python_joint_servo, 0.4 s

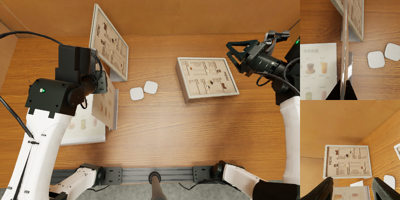R joints -17 80 75 -27 -51 45, 395 -237 345, 74 59 -33, -4 -44 -90, 44. L joints -12 77 86 -65 -7 -10, 327 207 287, 57 0 -82, 1 -100 0, 3. Camera 67 29 793, 34 0 -94, -1 -100 0
right.servo_j([-0.305, 1.400, 1.314, -0.480, -0.896, 0.790])
right.gripper.move(0.044)
left.servo_j([-0.205, 1.349, 1.500, -1.126, -0.123, -0.171])
left.gripper.move(0.003)

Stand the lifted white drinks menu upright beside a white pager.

right.gripper.move(0.045)
left.servo_j([-0.207, 1.330, 1.433, -1.081, -0.122, -0.177])
left.gripper.move(0.000)
